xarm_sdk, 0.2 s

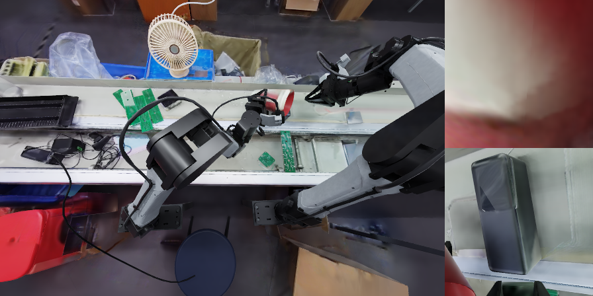R 388 -350 129, 33 40 -85, -17 -86 -47, 19. L 408 -196 96, 83 -56 -2, -27 -37 -89, 73. Camera 63 -1 559, 31 -4 -95, -4 -100 3
right.set_servo_cartesian([388.0, -349.6, 128.8, -151.0, -12.7, -17.9])
right.set_gripper_position(164)
left.set_servo_cartesian([408.3, -195.7, 96.0, -91.2, -27.0, -123.5])
left.set_gripper_position(630)

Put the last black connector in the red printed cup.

right.set_servo_cartesian([364.2, -316.9, 155.6, -142.2, -11.6, -23.7])
right.set_gripper_position(0)
left.set_servo_cartesian([408.3, -195.6, 96.2, -91.4, -27.0, -123.5])
left.set_gripper_position(524)
